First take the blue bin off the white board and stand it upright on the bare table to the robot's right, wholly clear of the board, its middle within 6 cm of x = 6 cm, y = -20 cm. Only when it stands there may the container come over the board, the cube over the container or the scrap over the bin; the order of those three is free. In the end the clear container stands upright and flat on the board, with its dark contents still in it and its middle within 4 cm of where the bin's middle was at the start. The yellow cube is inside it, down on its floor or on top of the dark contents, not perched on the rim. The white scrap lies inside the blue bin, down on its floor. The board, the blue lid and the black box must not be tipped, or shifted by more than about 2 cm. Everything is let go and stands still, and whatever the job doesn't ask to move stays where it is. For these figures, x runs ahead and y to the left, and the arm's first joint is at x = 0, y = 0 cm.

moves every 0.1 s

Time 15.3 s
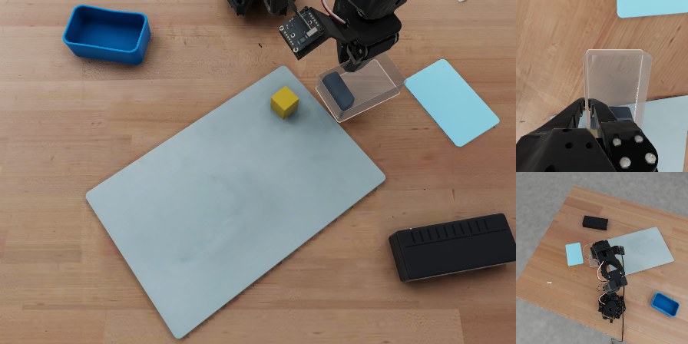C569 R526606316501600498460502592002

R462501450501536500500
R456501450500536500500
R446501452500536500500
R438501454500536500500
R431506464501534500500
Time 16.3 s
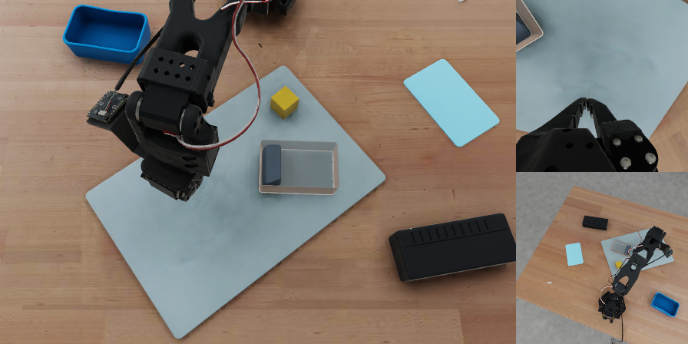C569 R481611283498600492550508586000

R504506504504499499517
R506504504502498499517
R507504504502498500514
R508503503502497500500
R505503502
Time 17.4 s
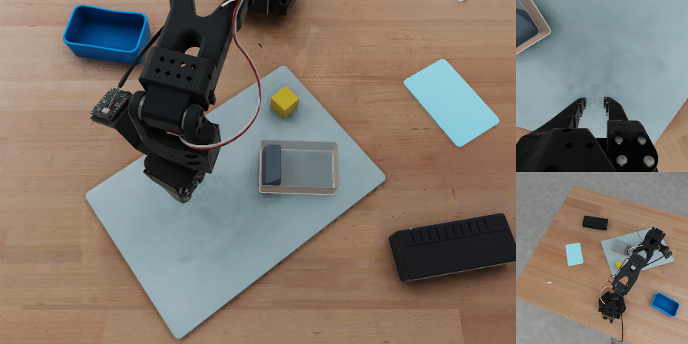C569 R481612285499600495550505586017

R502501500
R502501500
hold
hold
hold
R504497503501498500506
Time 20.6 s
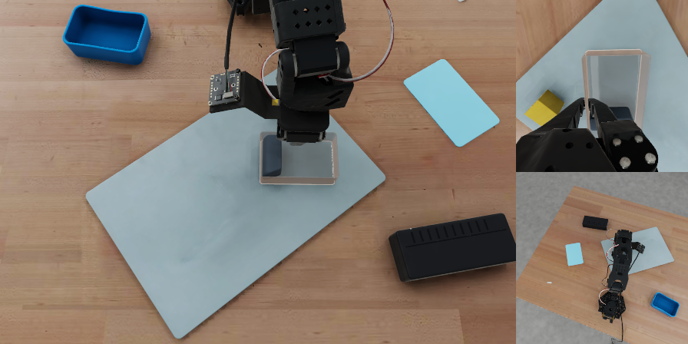C569 R511611299499600502503498600002

R484481489498511500499
R467486478496519499499
R451493471496526500499
R442499472496528500499
R438502474495528500499
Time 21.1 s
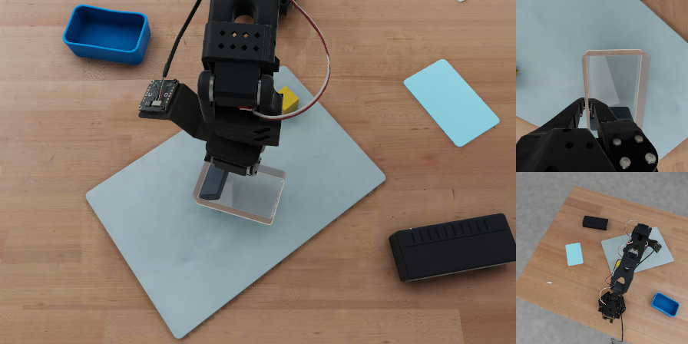C569 R492608288500600498535502594002

R452507482496521501499
R465511488495514501499
R481508495497508501499
R492503500500504500499
R498501502500501500516
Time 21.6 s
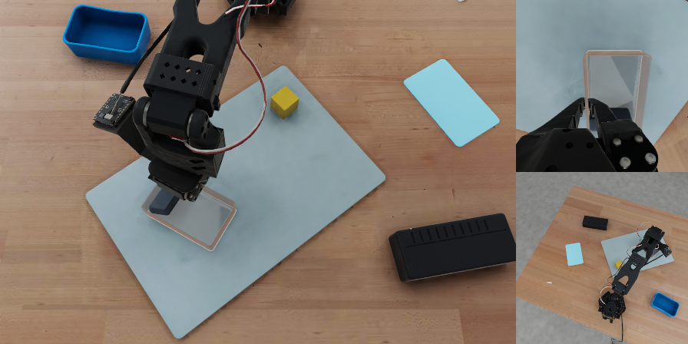C569 R482612284499600496548504587003

R500501501499500500516
R501499501499500500513
R502496500
R500497500
R498496499
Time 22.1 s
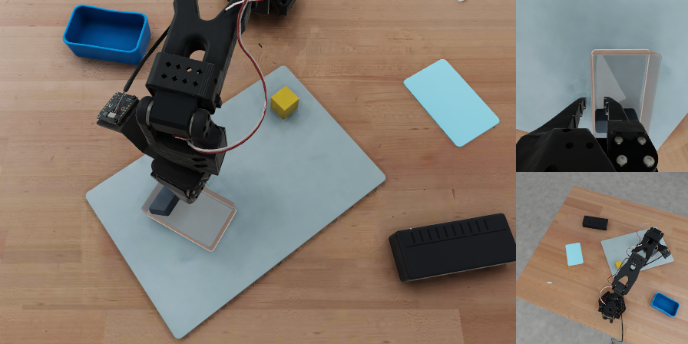C569 R483613285499600497549503587017

R498497499
R498496498
R497496498
R497497499
R498498499
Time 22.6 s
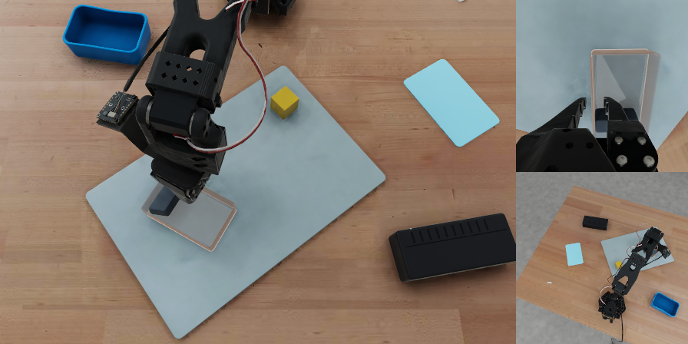C569 R482612285499600497549503587017

R499498499
hold
hold
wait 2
R500495500
R500490500
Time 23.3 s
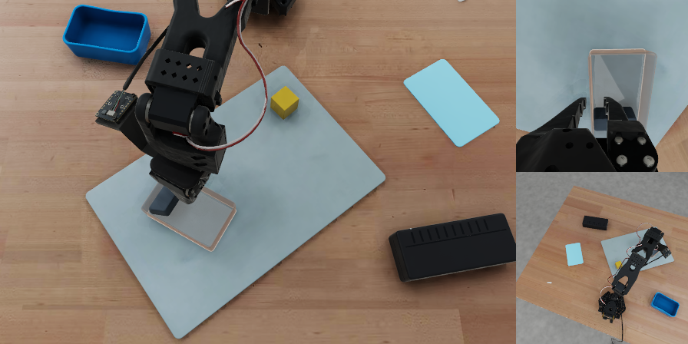C569 R482612285499600495549505587017

R503481500499499500500
R506473500498498501500
R515480507499502500500
R524490515500505499500
R536499529503507498519
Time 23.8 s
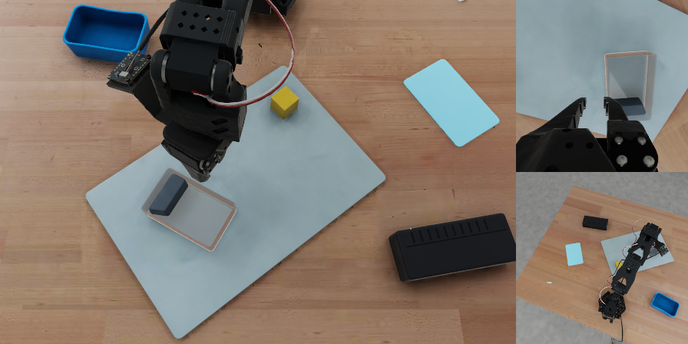C569 R489603289499600494555505583020

R543500538504510498519
R542502546504511498513
R537503548502510499500
R527505543502509499500
R519507536502507500500
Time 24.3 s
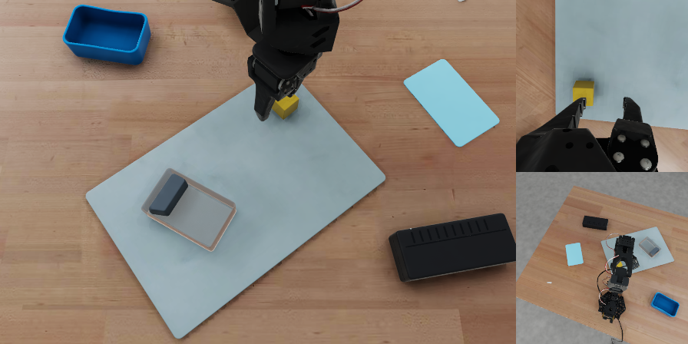C569 R506604310500600499572501569035

R510506522501504500500
R505504511501501500500
R502502505
R501501502
hold
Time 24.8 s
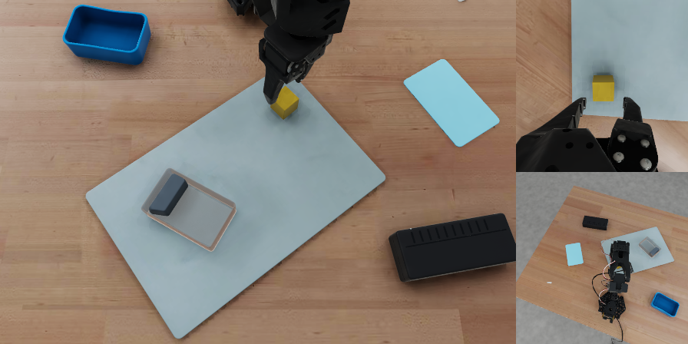C569 R508605314500600499575501567035

hold
R501502501
R501504501
R500509502
R500513502
R500516503
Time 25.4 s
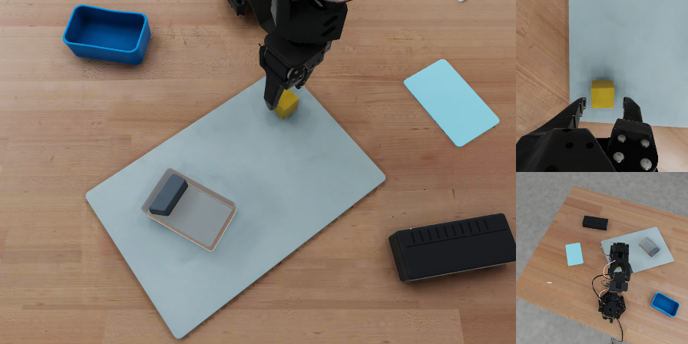C569 R509608314500600497574502567035

R500516503
R500511503
R500506503
R500503502502499501465
R500502502502499501465
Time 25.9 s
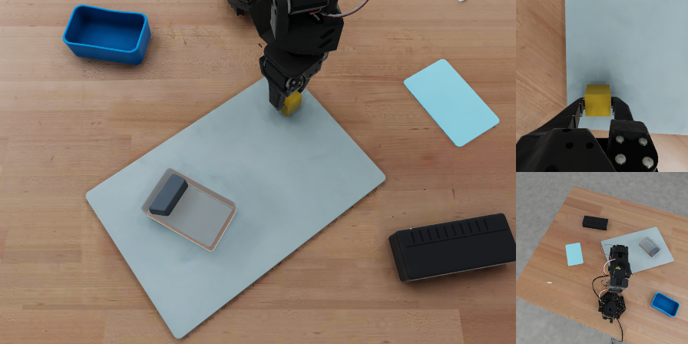C569 R508612314500600498574501567023

R500502501501499500477
R500502502502499500478
R500501502502499500478
R500501501501499500478
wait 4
R500495500
R499489499500501500490
R496477492499506500490
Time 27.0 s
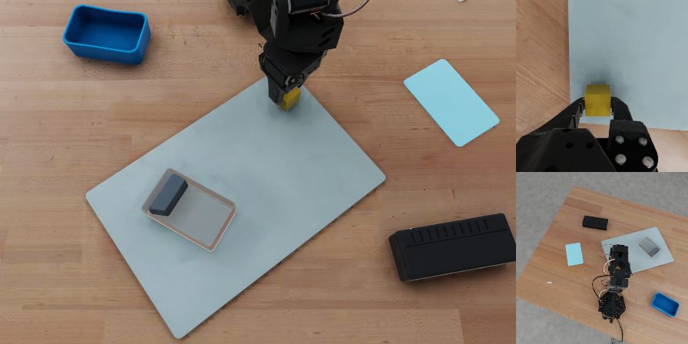C569 R508610316499600503574499567023

R494466482496510499490
R487470465492518498490
R480478454490526498490
R471488450491529498490
R464493447490530498490
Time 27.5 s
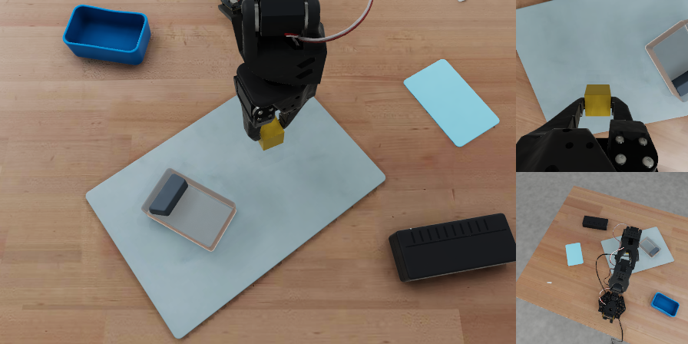C569 R500601296500600492593503537023

R459498452489529499490
R456499456488527499490
R465508470492520500490
R473515480493514500490
R484516490497508500490
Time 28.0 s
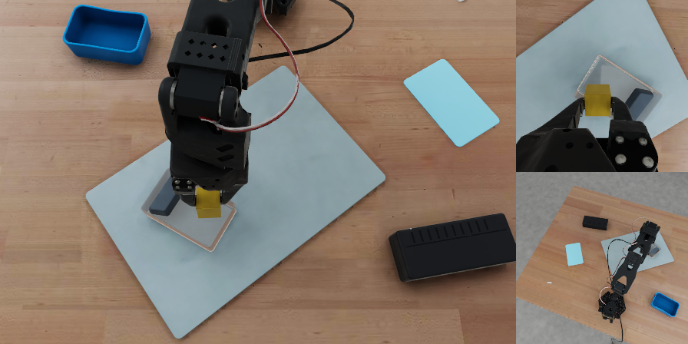C569 R486606280497598483600504505023

R492514496499504500490
R496506497499502500490
R496501500500502500490
R496499500
R496496498
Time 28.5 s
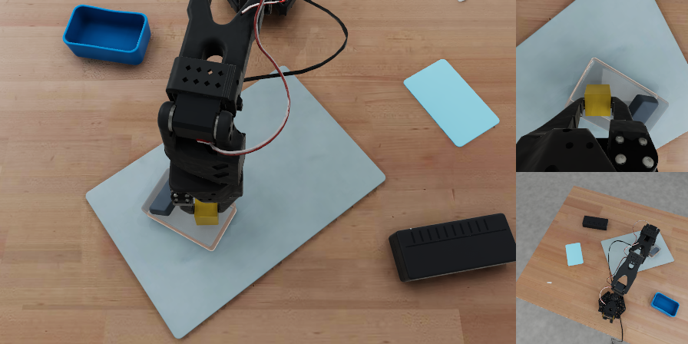C569 R485611280497599484600504504023

R496495498
R496495499
R496495499
R496495499
R497496499
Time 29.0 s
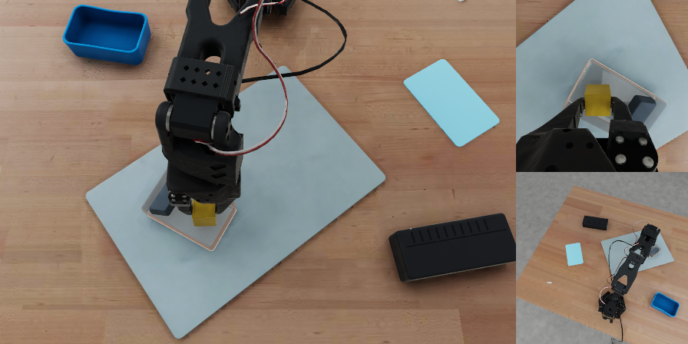C569 R485611279497598483600504503023

R499497499
R499498500
hold
hold
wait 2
R504500499500498500514
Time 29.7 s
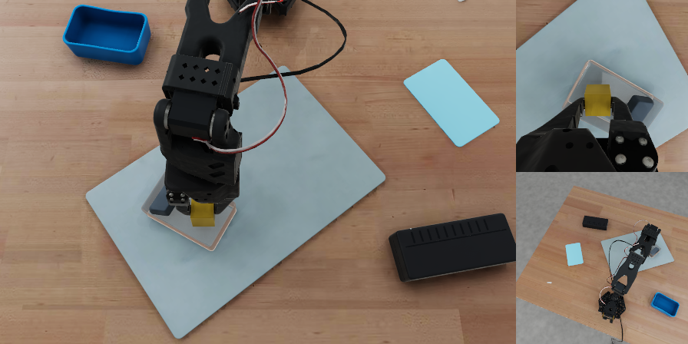C569 R484610279496598482600504502023

R508500497500497500511
R508500498500497500509
R505501499
R503498501
R503493502
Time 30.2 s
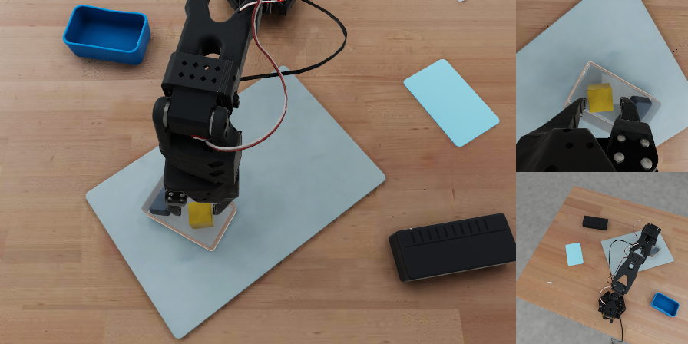C569 R484609279496598481600504502033

R507484501498498500500
R510478499496496501500
R528486501499490500500
R544498503503484500500
R559502509505478500487
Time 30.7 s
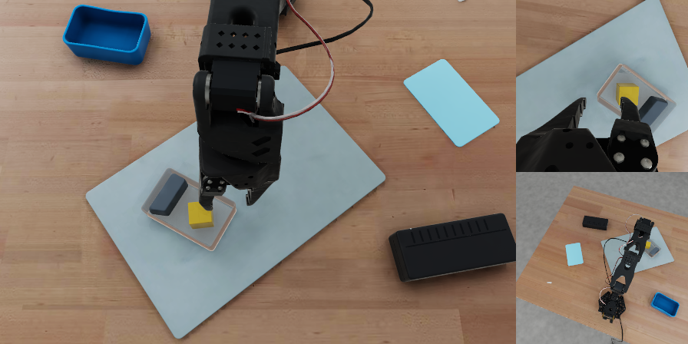C569 R496602280499598479598505517031

R565502514505476500487
R568501520503474500491
R565502525503473501500
R561501529502473501500
R559502533502474501500
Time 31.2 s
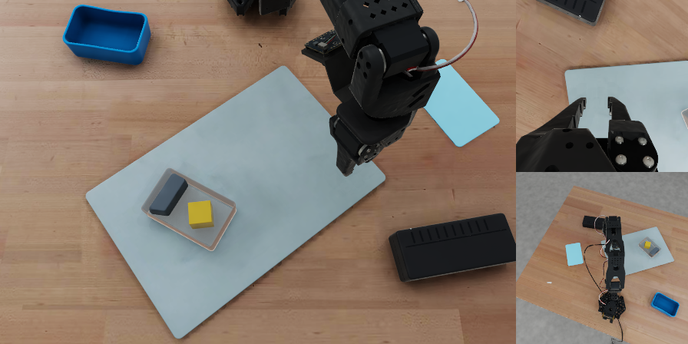C569 R528602291506599487582503558020

R556501537502474501500
R553501540503473502500
R549501544502474502500
R547503547502474502500
R543503550502473502500
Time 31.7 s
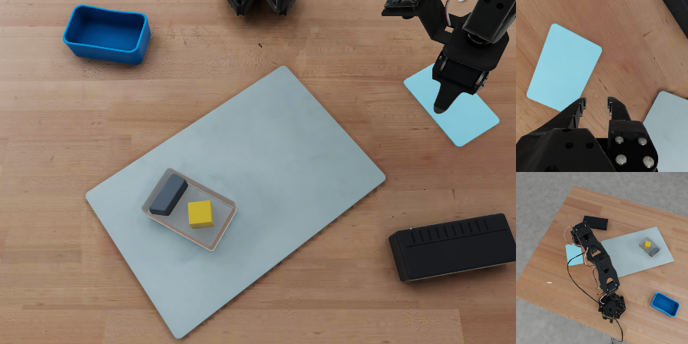C569 R553602311508599493548502587020

R540503553502473502500
R535506557501474503500
R532510559501474503500
R526514554501477501500
R521518549500480500500
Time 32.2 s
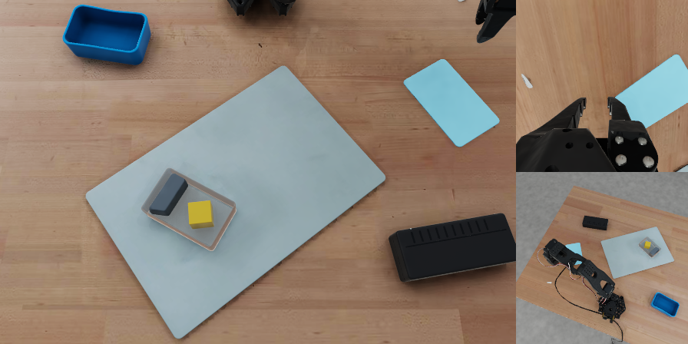C569 R569607336506600498509502600020

R512514532500487500500
R506508518500493500500
R503503508500497500500
R502502506
R501502504
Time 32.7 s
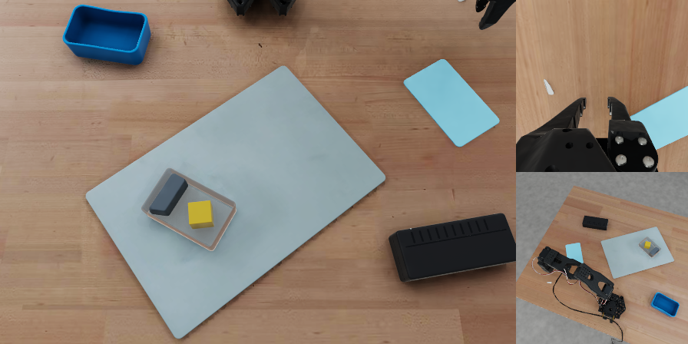C569 R571609342507600498501502600020

R501502504
R501502504
R500501504
R500501502
hold
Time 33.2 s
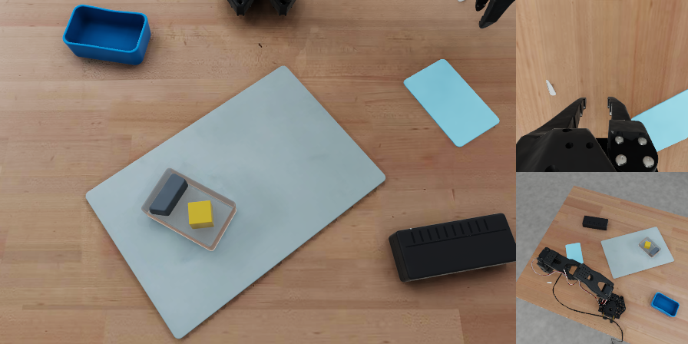C569 R572609343507600498500502600020

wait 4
R500500505500498500500
R499501510500496501500
R500503524500490501500
R502505534500486500500
R500512530500488501500
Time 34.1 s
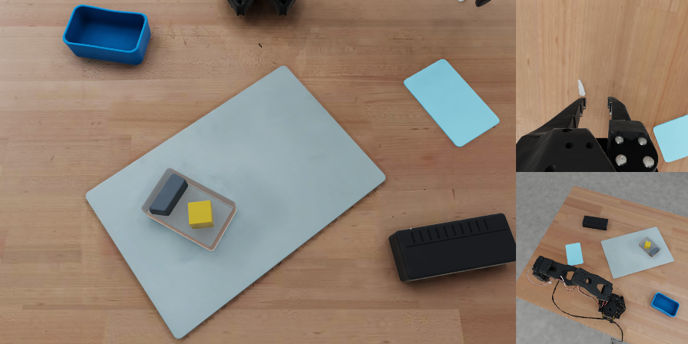C569 R572610353507600500485502599020

R497518518500492503500
R496518507500497503500
R497514502
R497508499
R498505499
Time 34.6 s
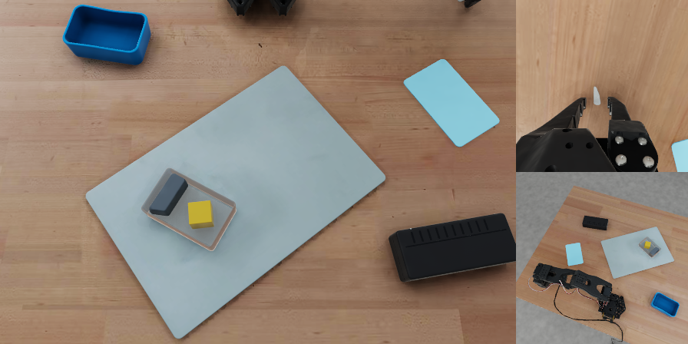C569 R572616357506600500480501598020

R498504499500500501489
R497504499500500502489
R497504499500500502493
R498503500
R498503499
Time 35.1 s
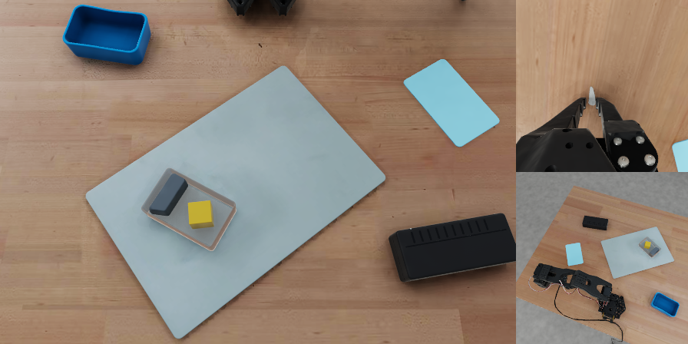C569 R572616356506600500480501598009

R499503499
R499502500
R499502500500500501492
R499502500500500501492
R499502500
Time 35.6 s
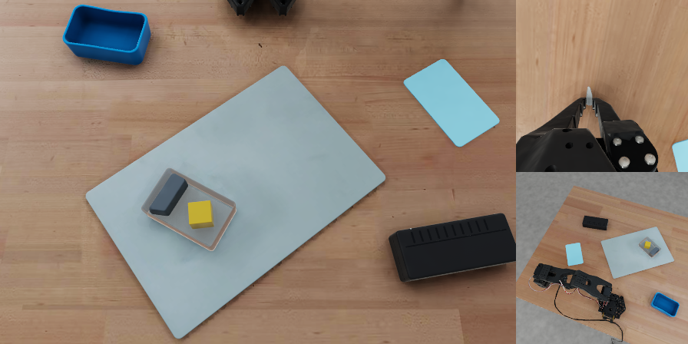C569 R572616356506600500480501598005

R499502500
hold
hold
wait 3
R499495500
R498489500
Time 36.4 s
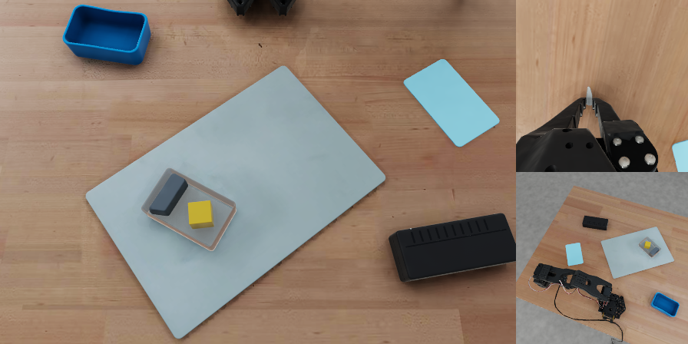C569 R571616356506600500480501598005

R498473491500502500496
R499458483500504498496
R494459461500512494496
R486469441500519494496
R467482431499525497496
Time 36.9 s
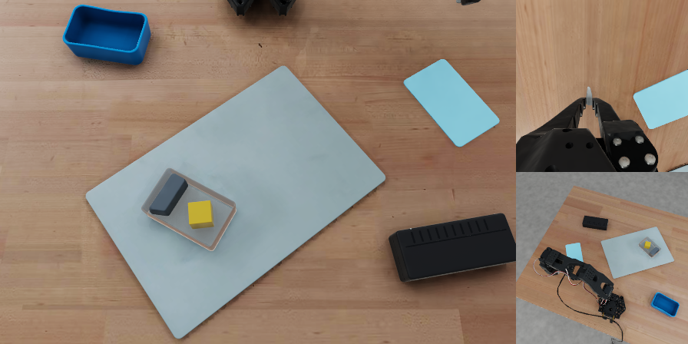C569 R563605341499600499498501600005

R458488429499528496496
R447491436498529496496
R443491444497529496496
R439492455497529497496
R437493462497529497496
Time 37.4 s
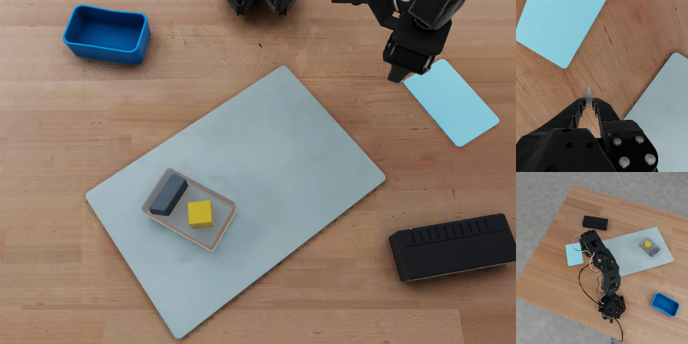C569 R534604314499600500546500589005

R437493472496528497496
R436493478496529498496
R436493486496529498496
R436493491495529499496
R438494498495529499496
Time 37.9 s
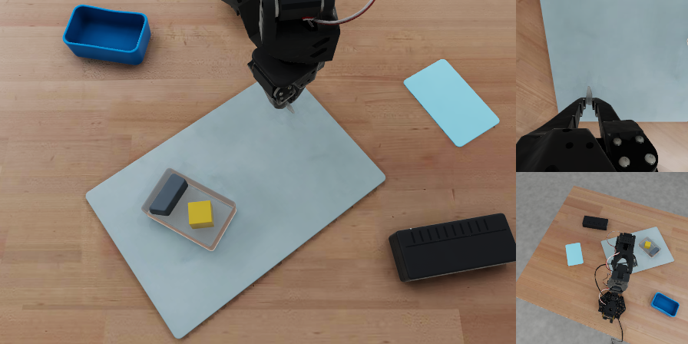C569 R502604307500600501583500556005

R438495503495529500496
R439494510496529501496
R440493515496529501496
R441493522497529501496
R442494527497529502496
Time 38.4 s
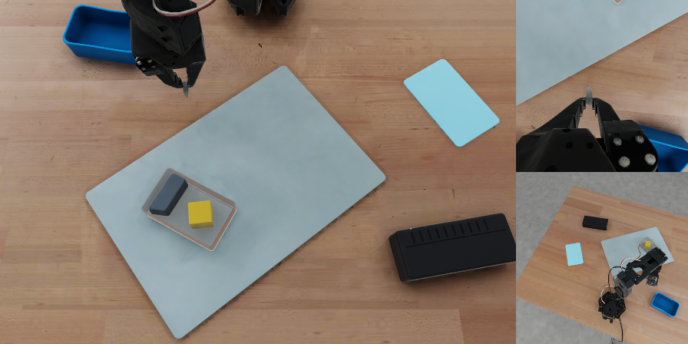C569 R473604316501600500600499509005

R445494535497529503496
R448494541498528503496
R453496545497527504496
R458497547497526505496
R473505535498518504496
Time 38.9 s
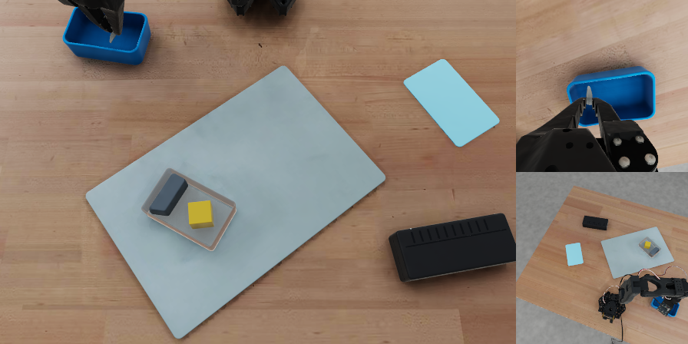C569 R452605336501600500594499465005

R486513523499511502496
R494517511499505502496
R496518505499502503496
R497510502499501503496
R497503502
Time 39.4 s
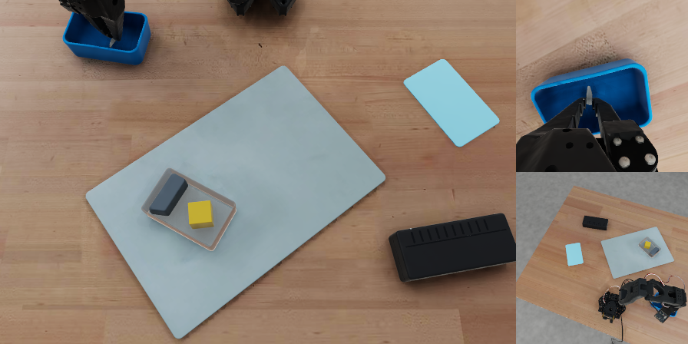C569 R450614340501600499591499459005

R495498502499501503496
R496496502499501503496
R495495501499501504496
R495494501499501504496
R495494501499501504496
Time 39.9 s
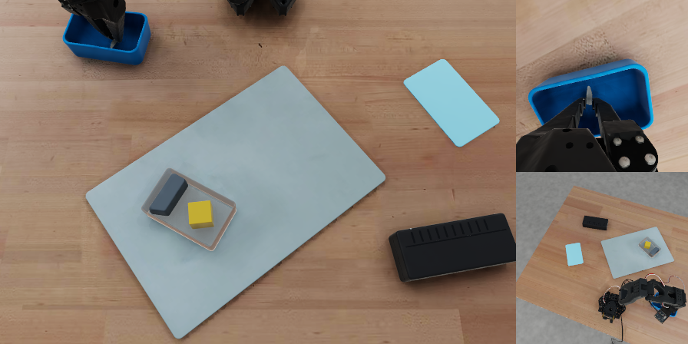C569 R450615340501600499591499459005

R495494501499501504496
R496496501499501503496
R498497501
R499498500
hold
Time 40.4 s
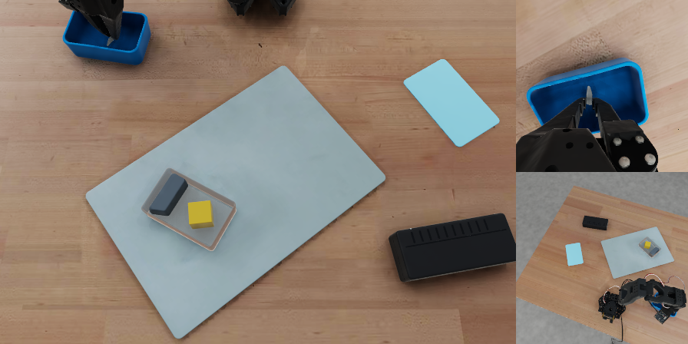C569 R449614341499600499591501458005

hold
hold
R500500500500499500514
R499500500500500500509
R499500500500500500506
hold
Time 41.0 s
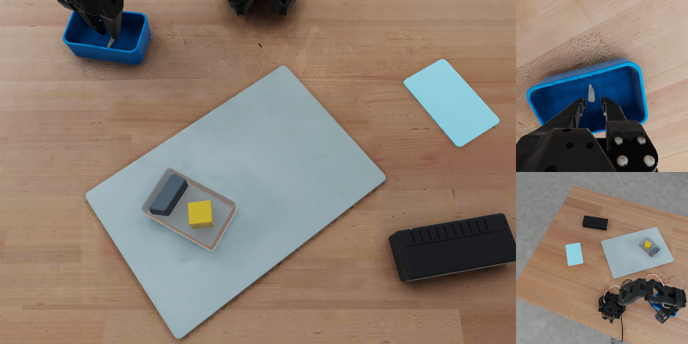C569 R449614340499600499591501458014

R499494500
R499488500
R501475497500498501500
R500463493500496502500
R504468481499490502518
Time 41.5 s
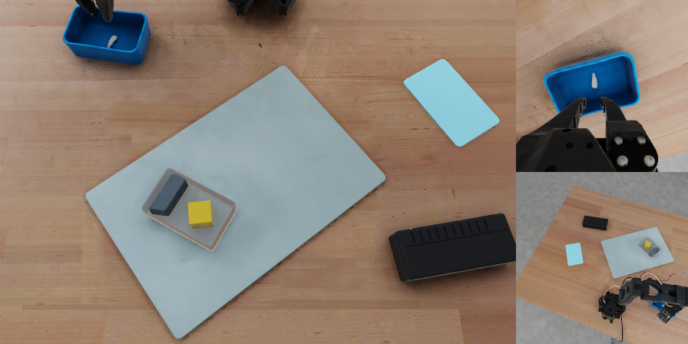C569 R450604340499600499592501460016

R508478471500484502518
R516490462500478500513
R519496459500476500500
R515499471500482499500
R509499483500490500500
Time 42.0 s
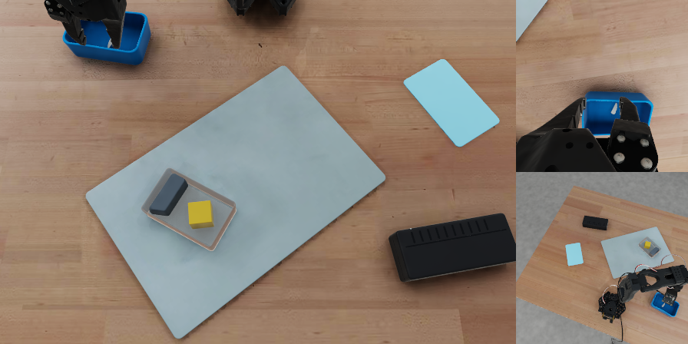C569 R456600325498600498599502489032

R505500492500495499500
R503500496501497499500
R502500498
R502500498
R502500498
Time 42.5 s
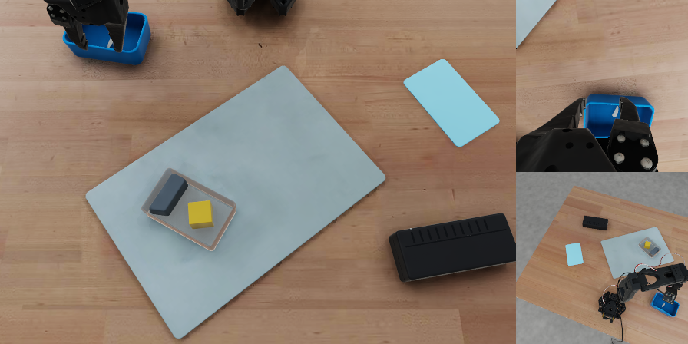C569 R456600324498600498600502491032

R502500498
R501500498
hold
hold
hold
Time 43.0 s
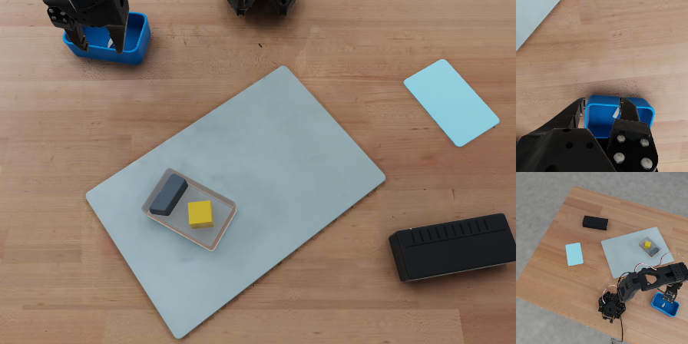C569 R456600324499600498600501492032

hold
hold
hold
hold
hold
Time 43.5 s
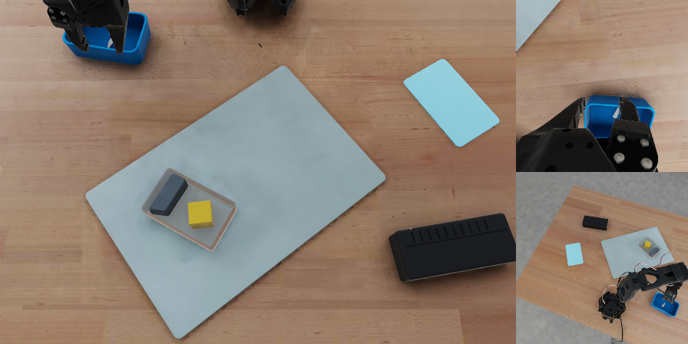C569 R457600323499600498600501492032

hold
hold
hold
hold
hold
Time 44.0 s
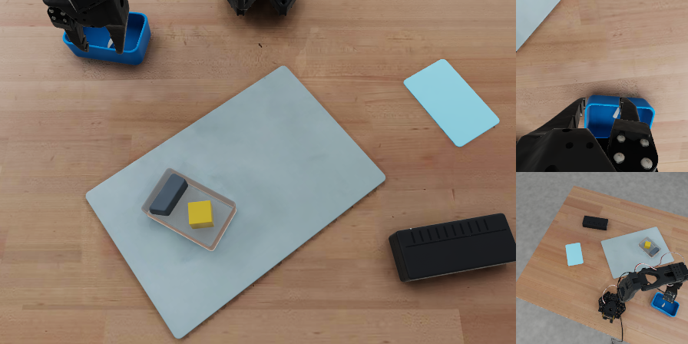C569 R457600323499600498600501492032

done
